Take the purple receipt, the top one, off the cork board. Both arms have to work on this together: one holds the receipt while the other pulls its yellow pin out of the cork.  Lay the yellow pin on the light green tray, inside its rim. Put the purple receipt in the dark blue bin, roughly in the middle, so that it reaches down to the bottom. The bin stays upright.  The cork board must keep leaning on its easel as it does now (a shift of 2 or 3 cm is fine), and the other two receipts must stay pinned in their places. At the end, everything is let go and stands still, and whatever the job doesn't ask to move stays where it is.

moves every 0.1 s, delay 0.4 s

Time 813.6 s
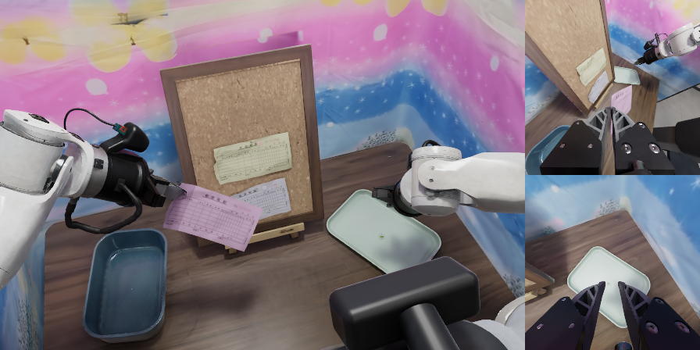C550 R576701392506588547599500487024e640617335 L468653363563571533567473431000e419614263

L491512500502500507500e500498498
L483521501504501514500e501496495
L475527501506502519500e501494493
L469531500507504524500e502492491
L464531499508506527500e502492489
L463527498510508528500e502492487
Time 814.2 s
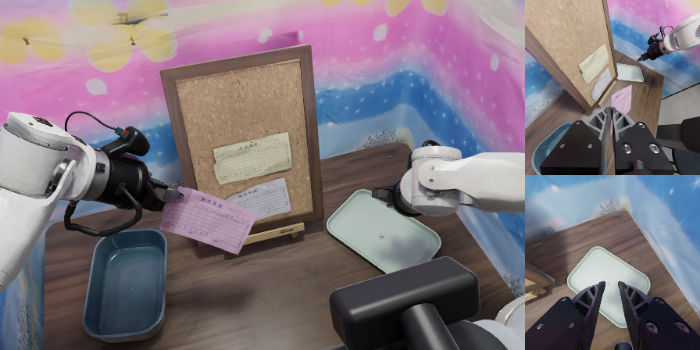C550 R576701392506588547599500487024e640617335 L465657363557575534569479430000e420613263

L464523498510510528500e502493485
L469519497510513528500e502494486
L476514497510514526500e503495485
L483510496509515522500e503496485
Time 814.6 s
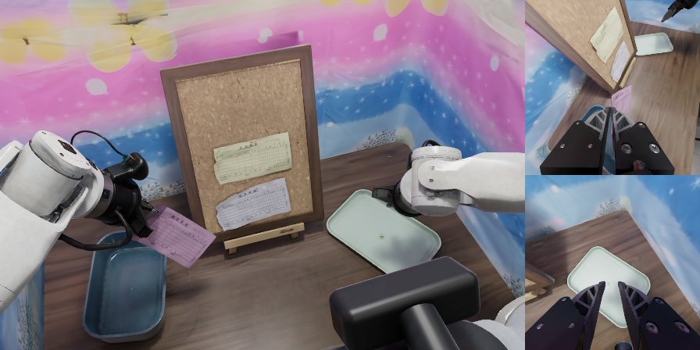C550 R576701392506588547599500487024e640617335 L453668363533586539567508426000e420611260

L490507497508515519500e502497486
L496505497507514516500e502499488
L502504497505513512500e502500490
L503503497504510509500e501500492
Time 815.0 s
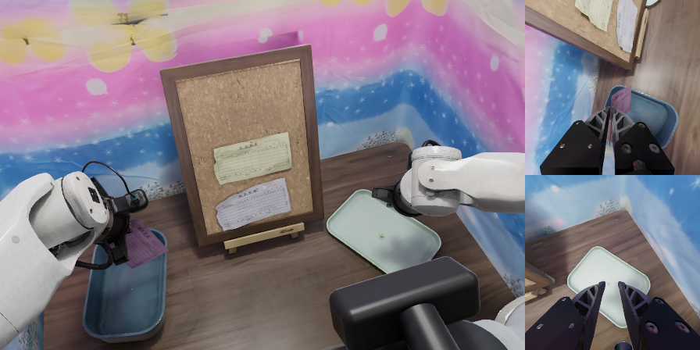C550 R576701392506588547599500487024e640617335 L437676362503586550539546420000e421608253

L503501498503506505500e501500495
L503500499e500500498
hold
hold
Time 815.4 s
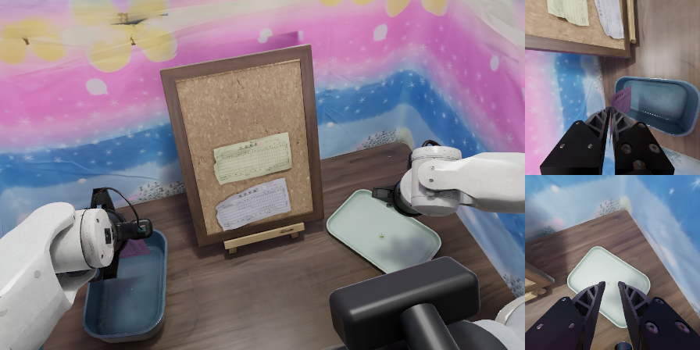C550 R576701392506588547599500487024e640617335 L435678361495581558512559420000e422608248

hold
hold
L500515500501500500500
L500530499502500500500
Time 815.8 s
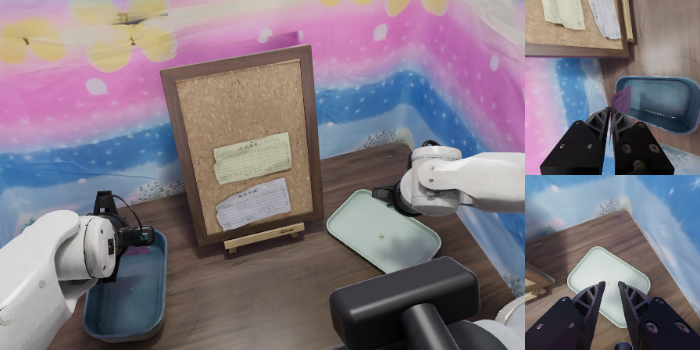C550 R576701392506588547599500487024e640617335 L436679361494580560507560420000e422608247

L501541495502499500500
L501525496
L502525493
L500529494
L501539490
L500534483497500499500
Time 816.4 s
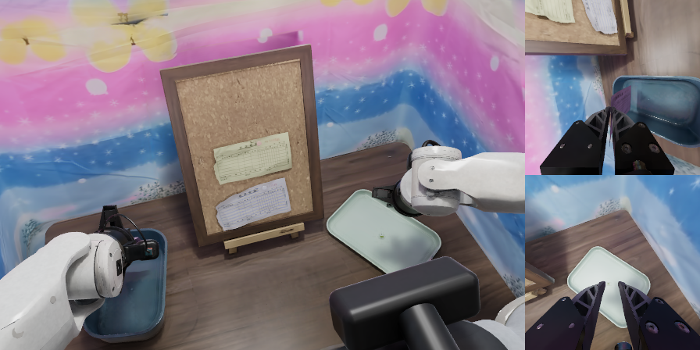C550 R576701392506588547599500487024e640617335 L436689361494577563507563423000e421612248

L500530476494499499500
L501526474493499499500
L502527478493500500500
L501528482493500500500
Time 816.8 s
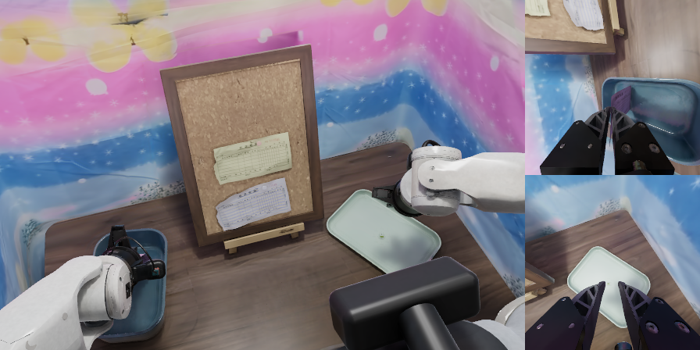C550 R576701392506588547599500487024e640617335 L437699359494577563507564423000e420616249

L501527484493500499500
L499516490496500500500
L499513494497499500500
L499514495
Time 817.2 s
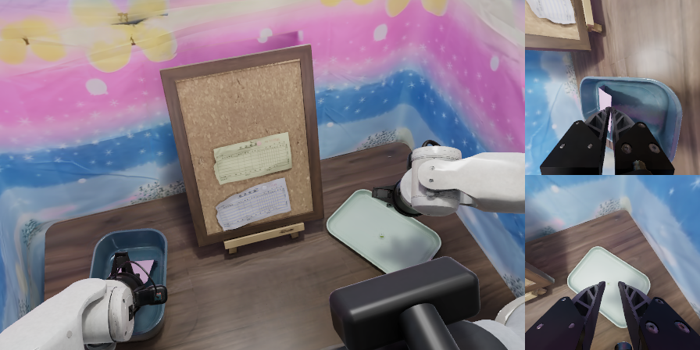C550 R576701392506588547599500487024e640617335 L438712348495583555508556417000e420618248

L498515493497499500500
L498512495
L498509497498500500500
L498508496
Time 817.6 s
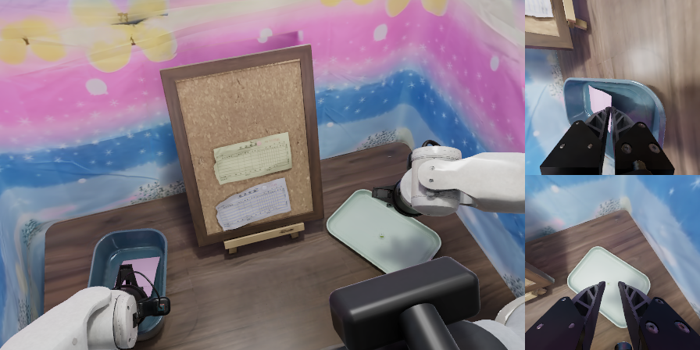C550 R576701392506588547599500487024e640617335 L438719345495586551508551414000e419622248

L498507497
L499507497498500500500
L499507497e499495509
L499505499
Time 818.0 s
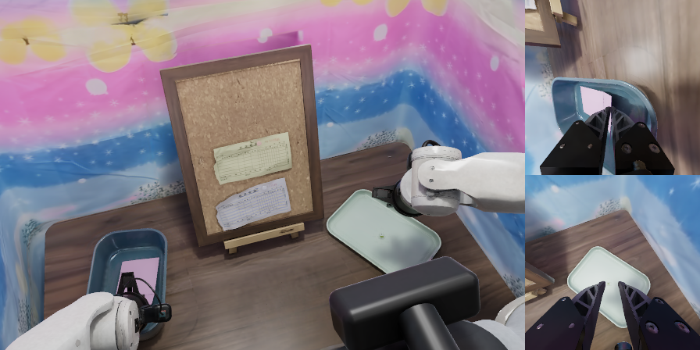C550 R576701392506588547599500487024e640617335 L438723343496587548509549413000e419623250

L499504498
L498501499
hold
hold
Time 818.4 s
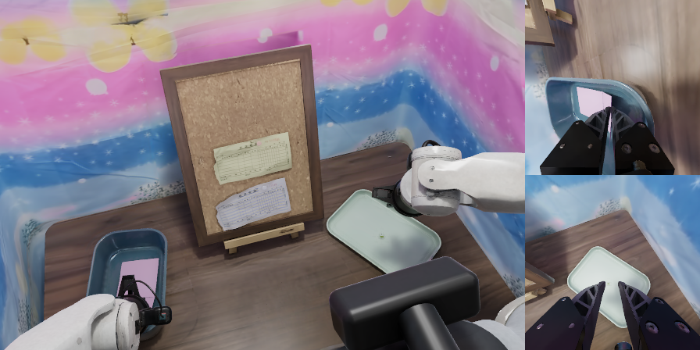C550 R576701392506588547599500487024e640617335 L438726342496588547509547412000e419622252

hold
hold
hold
hold
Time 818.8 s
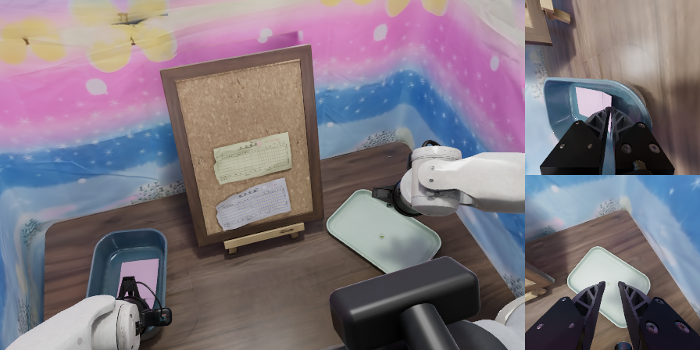C550 R576701392506588547599500487024e640617335 L438726342496588547508547412000e419621252

hold
L500500500500500500529
L500500500500500500529
L500500500500500500520
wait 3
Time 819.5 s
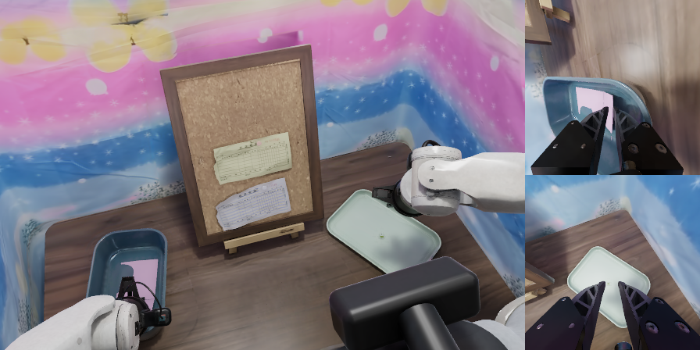C550 R576701392506588547599500487024e640617335 L438726342496588547509547412016e419621252

hold
L500479500
L500459500
L504444506
L502442504
L500445503
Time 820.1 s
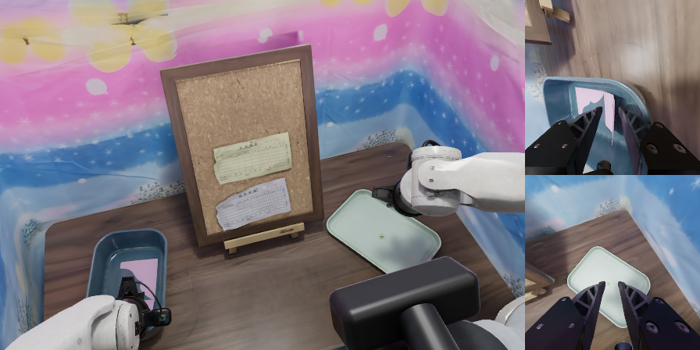C550 R576701392506588547599500487024e640617335 L437725341495589546509546412028e419620252

L501449501
L501469501
L501490500
L502501498
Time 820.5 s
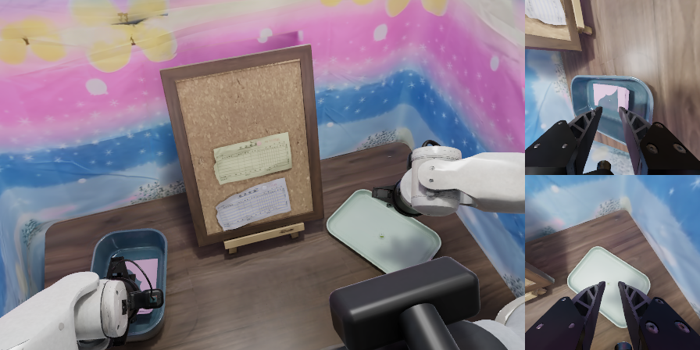C550 R576701392506588547599500487024e640617335 L438705342496588546509547412028e422608247

hold
hold
hold
hold
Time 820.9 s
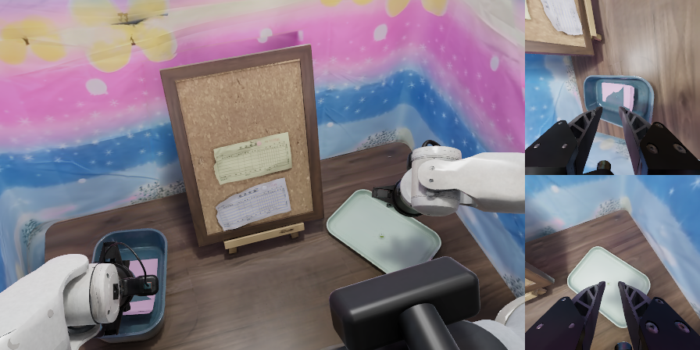C550 R576701392506588547599500487024e640617335 L438695342496588547509547412028e426600244

hold
hold
hold
hold
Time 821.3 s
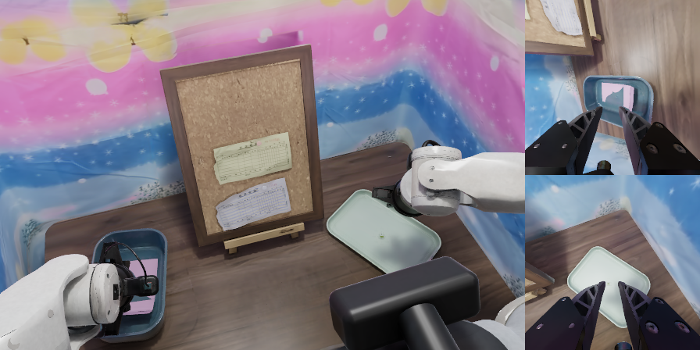C550 R576701392506588547599500487024e640617335 L438695342496588547509547412028e426600244

hold
hold
hold
hold
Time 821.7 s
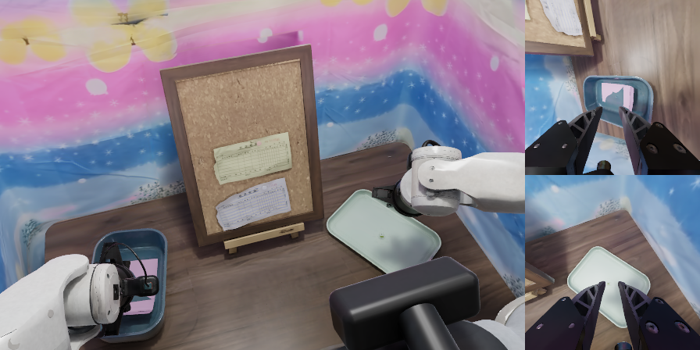C550 R576701392506588547599500487024e640617335 L438695342496588547509547412028e426599244

hold
hold
hold
hold
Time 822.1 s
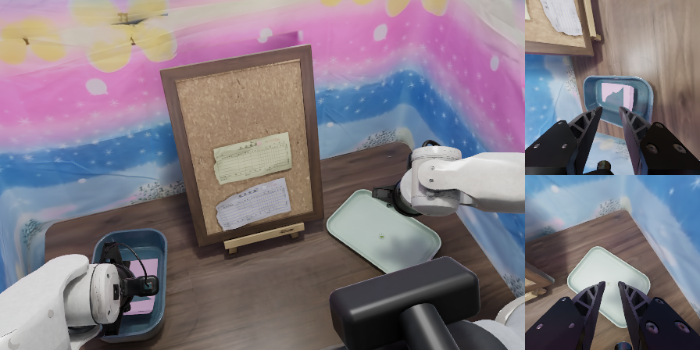C550 R576701392506588547599500487024e640617335 L438695342496588547509547412028e426599244

done
